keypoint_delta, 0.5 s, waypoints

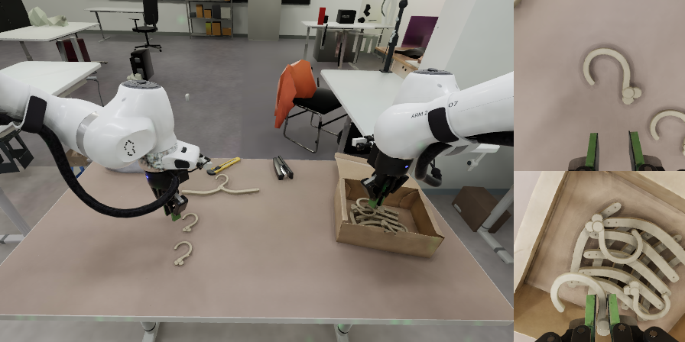R 337 475 502, 0 100 1, 95 0 32, 9. L -210 506 473, 0 100 0, 75 0 -66, 29. Camera 577, 2 60 80, 100 -3 0

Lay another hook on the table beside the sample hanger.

R388468516508499509493499488 L365446487499500506500500493
